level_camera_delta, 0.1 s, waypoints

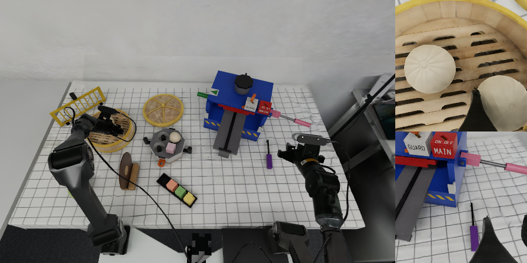R 355 651 367, 10 58 81, 99 1 -13, 32. L -368 850 564, 17 87 47, 95 -1 -33, 43. Camera 910, 2 84 55, 100 -2 0

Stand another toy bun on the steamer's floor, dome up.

R500500500500501499500 L497513502501501501494
